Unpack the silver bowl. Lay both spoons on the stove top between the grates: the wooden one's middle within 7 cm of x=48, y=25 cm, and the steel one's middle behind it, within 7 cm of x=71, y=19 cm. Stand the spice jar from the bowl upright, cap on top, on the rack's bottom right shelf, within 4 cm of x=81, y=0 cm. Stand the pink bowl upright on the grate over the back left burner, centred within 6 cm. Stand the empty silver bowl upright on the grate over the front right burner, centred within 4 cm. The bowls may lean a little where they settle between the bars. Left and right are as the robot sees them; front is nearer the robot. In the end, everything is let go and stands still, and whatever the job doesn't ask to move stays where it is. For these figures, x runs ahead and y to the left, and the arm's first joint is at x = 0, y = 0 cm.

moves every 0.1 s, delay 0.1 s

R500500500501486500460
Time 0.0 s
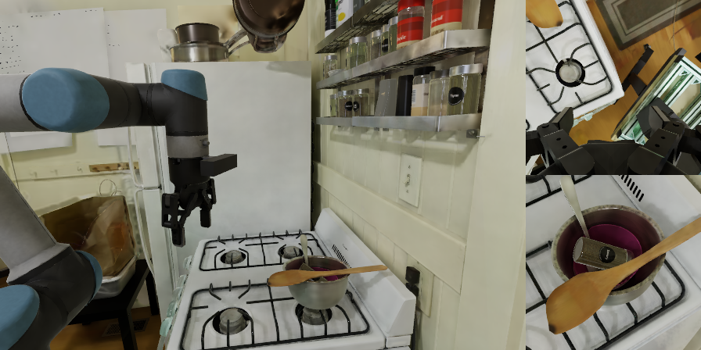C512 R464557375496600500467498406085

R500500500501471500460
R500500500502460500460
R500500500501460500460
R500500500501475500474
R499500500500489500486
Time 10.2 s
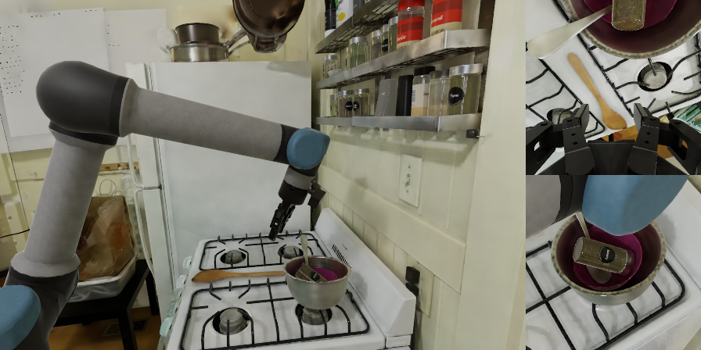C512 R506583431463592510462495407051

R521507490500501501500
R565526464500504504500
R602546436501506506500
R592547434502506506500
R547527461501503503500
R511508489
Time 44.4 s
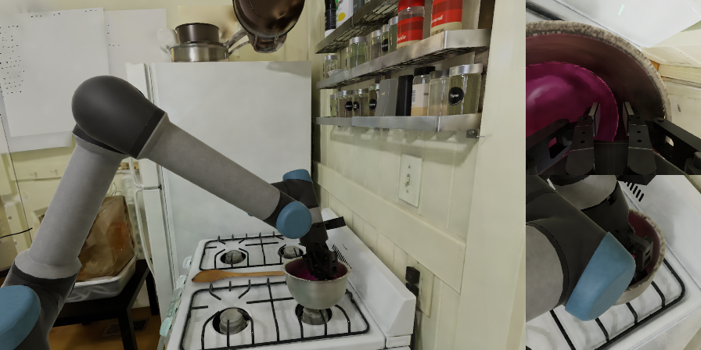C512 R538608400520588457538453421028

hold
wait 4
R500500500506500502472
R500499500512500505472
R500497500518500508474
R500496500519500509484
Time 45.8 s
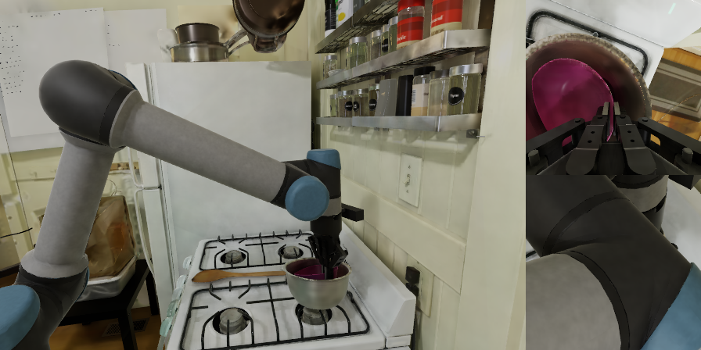C512 R537596400500600500543500410004

R500464507521504506500
R498456522517510503496
R496452535513516500496
R495453541508518498496
R495458538507517498496
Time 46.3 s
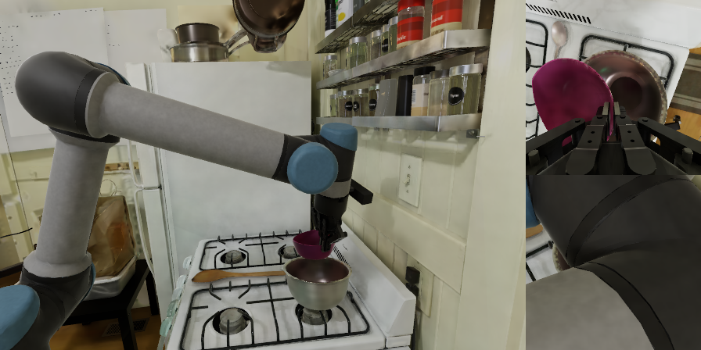C512 R536578411498597525527525407004

R497474523503510499496
R499486510502504499496
R500495501
R500496501
R500497501
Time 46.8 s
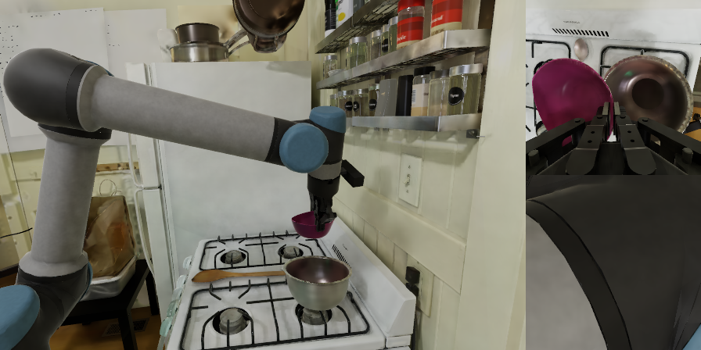C512 R535572417500596529519528406004

R500497500
R500497500
hold
hold
hold
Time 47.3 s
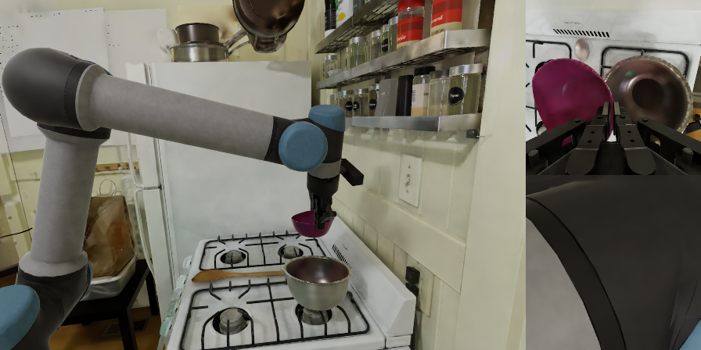C512 R535572417501596529519528406004

hold
R502507514499501500496
R505528550500502500496
R504555598500503500496
R493579635501504500496
R490556596
R478559595501503501496
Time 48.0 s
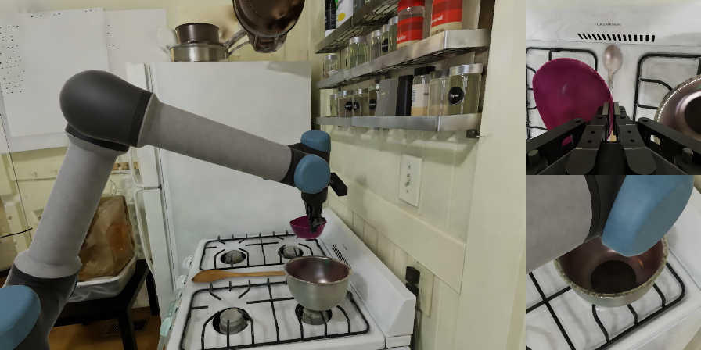C512 R534593456503596529515528405004

R470558589502503501496
R466561592502503501496
R481530542
R495510511
R500503500
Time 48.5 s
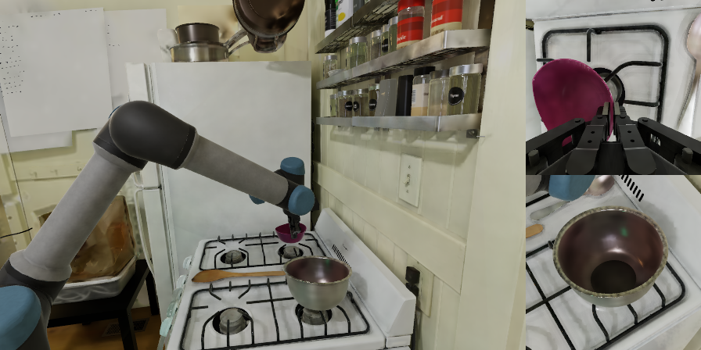C512 R525609482503595531512531406004

R500503500
R500503500
R500503500
R500503499
R500502499
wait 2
R500501500500500500526
R500500500500500500526
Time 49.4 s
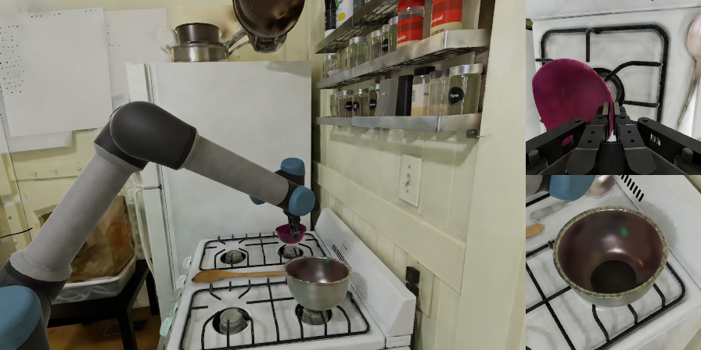C512 R525610482503595531512530406004

R500491497500500500526
R500483494500500500514
R499477492
R499476492
R499483495
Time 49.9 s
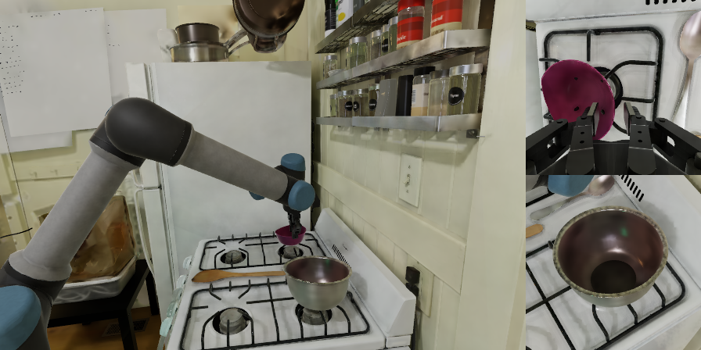C512 R525604480503595531512530405030

R500490498
R500496500
R500496500
R500496500
R500496500
R500497500
hold
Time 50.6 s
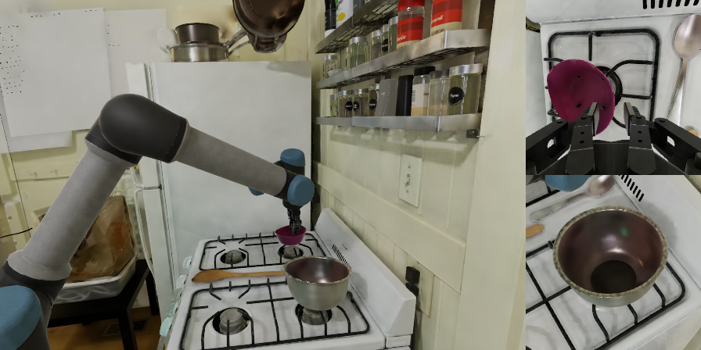C512 R525602479503595531512530405030

hold
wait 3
R501502495497500500500
R504505482491501501500
R508507463481503501500
R511506445473504502500
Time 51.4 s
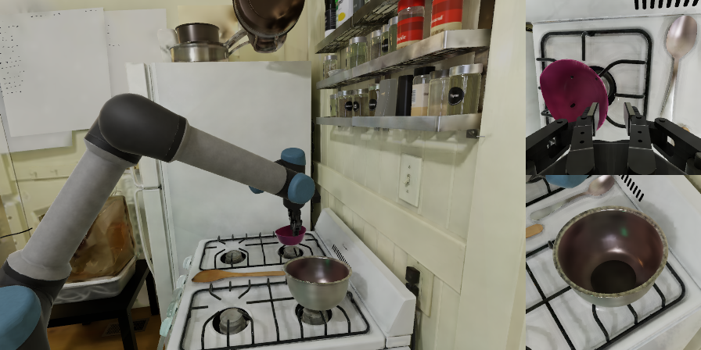C512 R526603474503598521511521403030

R511502432467503502500
R510495426465501503500
R509487426465500502500
R508481434468499502500
R507480448474498501500
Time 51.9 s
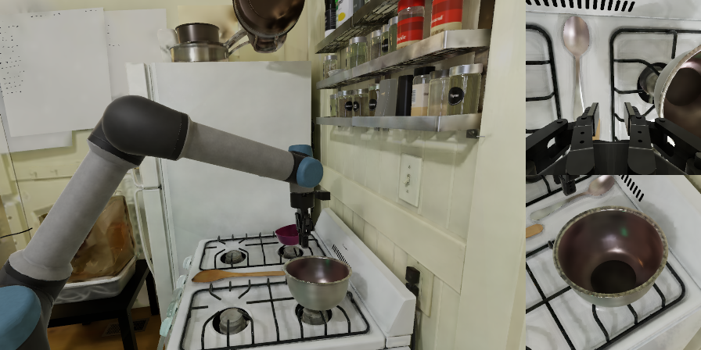C512 R530598442500595469509469405030

R505486467484498501500
R504495485493499501500
R502501496
R502502500
R501503500
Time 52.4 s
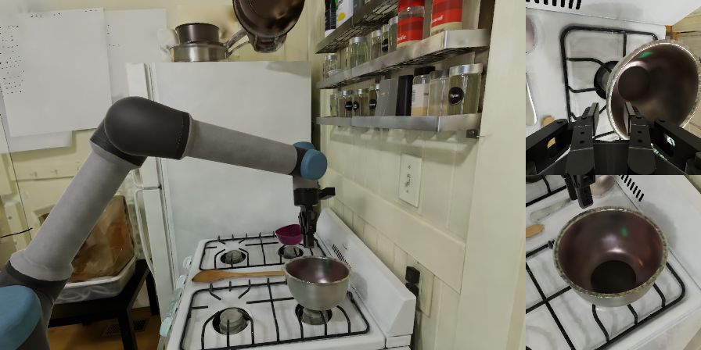C512 R531594433499590456511457411030

R501503500
R501503500
R501502500
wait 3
R500512495
R499534484
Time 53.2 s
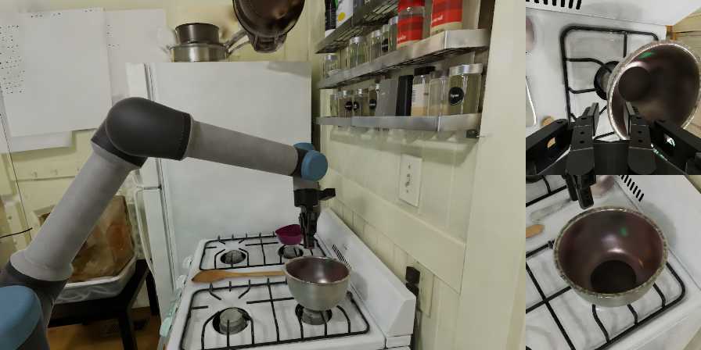C512 R531596433499590456511457411030

R498543479500500499500
R498529486
R499509495
hold
hold
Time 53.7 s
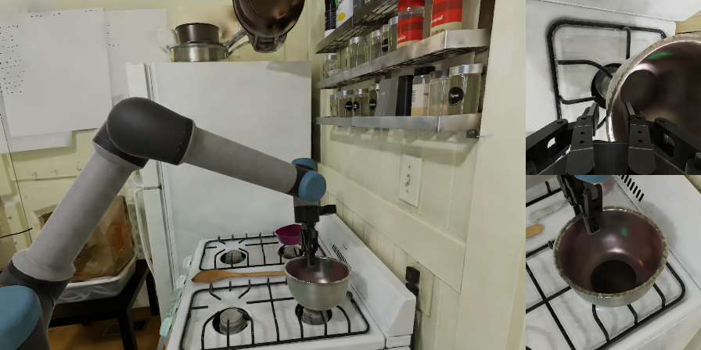C512 R531606428500590456510457411030

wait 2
R499500500500500500470
R499499500500500500470
R499498500500500500472
R499497500500500500487
R495484500501500500492
